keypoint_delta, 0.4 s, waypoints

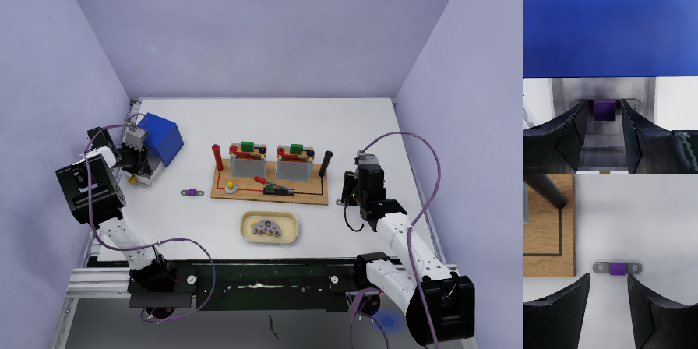R 299 848 431, 5 68 73, 100 0 -8, 40. L -432 906 568, 27 76 60, 91 0 -41, 36. Camera 942, 0 86 50, 100 0 0

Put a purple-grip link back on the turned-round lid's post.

R511524496503508491494508493 L500500500504500498496500502
